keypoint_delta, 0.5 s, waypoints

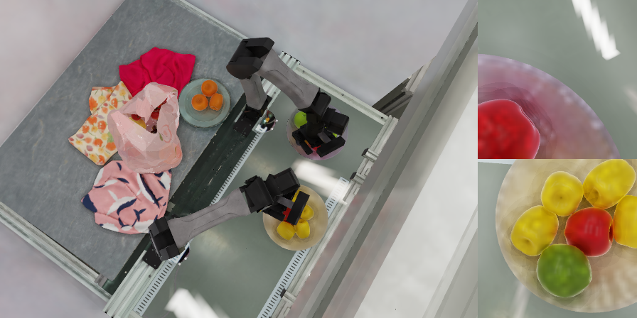R 102 898 56, 41 91 -7, -43 12 -90, 64. L 251 992 271, 14 93 -34, -88 -5 -47, 62. Camera 1053, 0 98 19, 100 0 0

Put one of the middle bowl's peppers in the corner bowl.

R521532494506499505494501489 L500497501488499495510500507
